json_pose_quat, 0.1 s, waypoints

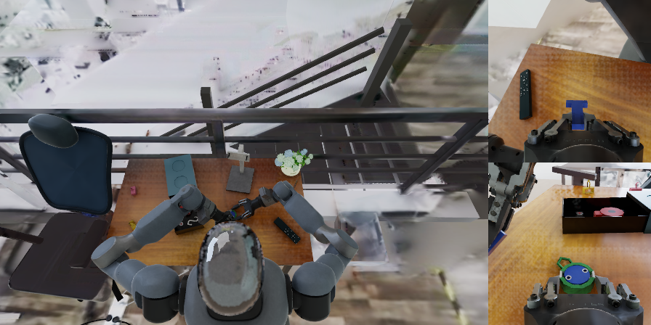R 414 39 11, -20 84 -50, 97 22 -1, 52. L 315 7 84, -20 -64 -74, -40 74 -54, 18. Camera -94 -32 1268, 55 1 -84, -1 -100 -1
{"right": {"position": [0.414, 0.039, 0.011], "rotation": [0.392, -0.541, -0.677, -0.309], "gripper": 0.052}, "left": {"position": [0.315, 0.007, 0.084], "rotation": [0.165, 0.162, -0.918, 0.322], "gripper": 0.018}}

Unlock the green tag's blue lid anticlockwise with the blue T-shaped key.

{"right": {"position": [0.414, 0.040, 0.011], "rotation": [0.392, -0.541, -0.676, -0.310], "gripper": 0.011}, "left": {"position": [0.324, 0.011, 0.091], "rotation": [0.125, 0.091, -0.942, 0.299], "gripper": 0.000}}
